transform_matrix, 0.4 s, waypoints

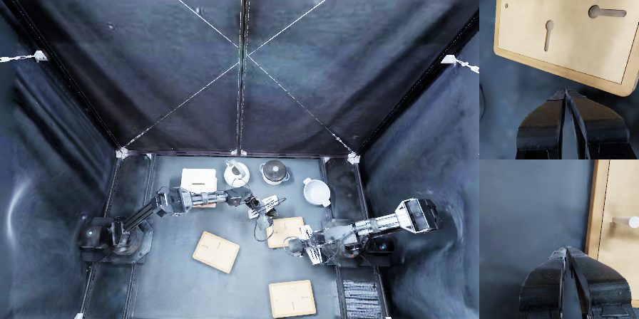R -34 -263 28, -7 35 -93, 98 22 1, 0. L 116 -172 29, -18 -63 -75, -30 76 -57, 0. Camera -215 15 1235, 45 -2 -89, 1 -100 2
right matrix: -0.208 0.975 -0.073 -0.034 0.910 0.221 0.350 -0.263 0.358 0.007 -0.934 0.028; gripper: 0.000
left matrix: -0.937 -0.303 -0.175 0.116 -0.128 0.763 -0.634 -0.172 0.326 -0.571 -0.753 0.029; gripper: 0.000

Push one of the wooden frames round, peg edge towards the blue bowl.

right matrix: -0.159 0.986 -0.054 -0.004 0.925 0.168 0.342 -0.285 0.346 0.004 -0.938 0.027
left matrix: -0.937 -0.297 -0.184 0.094 -0.123 0.773 -0.622 -0.149 0.327 -0.560 -0.761 0.023
